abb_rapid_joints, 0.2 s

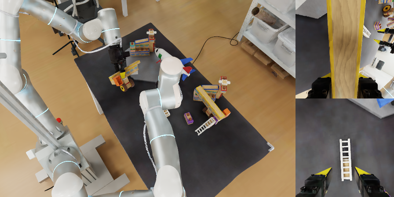R joints -13 -59 44 97 -74 4 -13, 619 -134 84, -1 4 -100, 99 -17 -2, 46. L joints -11 -30 20 113 -13 36 1, 499 137 139, -24 -71 -67, 25 -71 66, 31. Camera 181 -611 1260, 28 41 -87, 83 -56 0
T_ROB_R: MoveAbsJ [-12.9,-59.1,43.9,97.3,-74.2,4.4,-13.2], vmax, fine, tool0;
T_ROB_R: g_MoveTo 46.0;
T_ROB_L: MoveAbsJ [-10.7,-29.7,19.6,113.3,-12.6,36.0,0.7], vmax, fine, tool0;
T_ROB_L: g_MoveTo 31.3;

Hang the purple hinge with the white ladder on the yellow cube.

T_ROB_R: MoveAbsJ [-13.0,-60.0,41.8,97.2,-76.3,4.5,-15.8], vmax, fine, tool0;
T_ROB_L: g_MoveTo 0.0;
